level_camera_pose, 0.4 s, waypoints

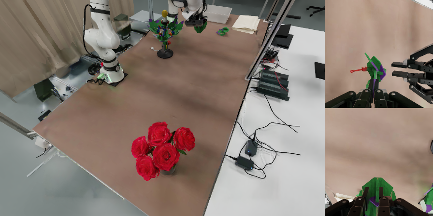R 253 528 1151, 30 82 49, -93 14 33, 21. L 275 486 1233, -8 87 -49, -40 -48 -78, 3. Camera 866, -2 80 60, 100 3 0
R563632538530582549407514533021 L569621558492587451460452422003

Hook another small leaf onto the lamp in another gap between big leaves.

R562632537529583547407513534021 L569621558492587451460452422000
